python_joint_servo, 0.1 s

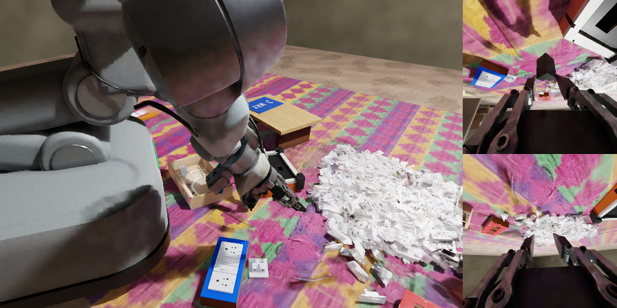R joints -36 21 -64 116 -103 -19 -51, 343 -295 171, 70 -5 -71, 7 100 0, 40. L joints 68 -87 -2 -92 -137 -32 -52, 332 -108 103, 20 -54 -82, 95 31 3, 39. Camera -5 -793 663, 28 81 -51, 95 -32 0
right.servo_j([-0.634, 0.365, -1.121, 2.018, -1.804, -0.334, -0.895])
right.gripper.move(0.040)
left.servo_j([1.191, -1.517, -0.028, -1.599, -2.393, -0.561, -0.910])
left.gripper.move(0.039)

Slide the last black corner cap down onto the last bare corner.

left.servo_j([1.194, -1.539, -0.040, -1.524, -2.425, -0.506, -0.854])
left.gripper.move(0.000)
